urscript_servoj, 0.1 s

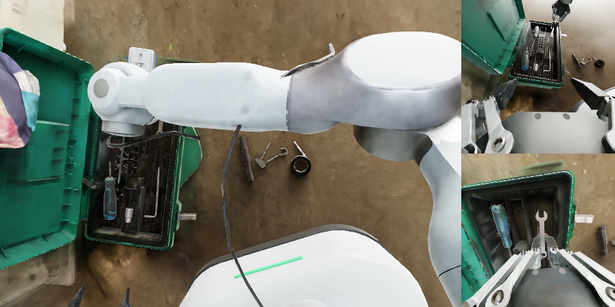R joints -8 85 -55 67 145 2 65, 463 131 168, 9 19 -98, -44 -87 -21, 9. L joints 154 -67 -62 -124 -26 -11 23, 127 332 294, 72 -26 -64, -34 -94 0, 101. Camera 284 -100 849, 4 14 -99, -34 -93 -15
servoj([-0.1439, 1.4810, -0.9528, 1.1776, 2.5390, 0.0277, 1.1357]) # right
rq_move(233) # right
servoj([2.6793, -1.1656, -1.0743, -2.1651, -0.4531, -0.1931, 0.4090]) # left
rq_move(0) # left

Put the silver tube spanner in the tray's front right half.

servoj([-0.1638, 1.5036, -0.9658, 1.1119, 2.5249, 0.0064, 1.0948]) # right
rq_move(255) # right
